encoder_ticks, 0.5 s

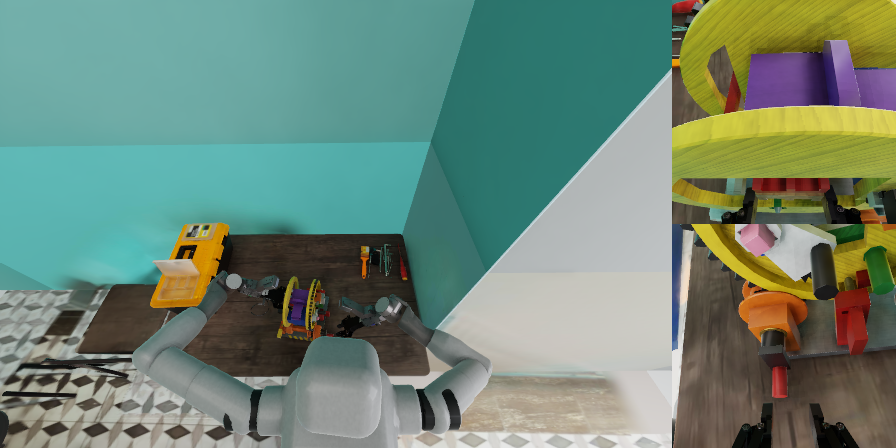R joints 35 49 -60 -111 37 42 41, 297 -3 63, -9 73 -68, 95 -14 -27, 30. L joints -98 67 123 -86 -57 -16 -63, 394 206 143, -6 -80 -59, -99 10 -4, 54. Camera -48 -1 1192, 64 1 -77, 0 -100 -1
2445,2600,1371,791,2473,2525,2516,30,938,2806,3446,1066,1404,1862,1326,54

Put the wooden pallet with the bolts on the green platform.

2445,2600,1371,791,2473,2525,2516,30,938,2805,3446,1067,1404,1862,1326,69
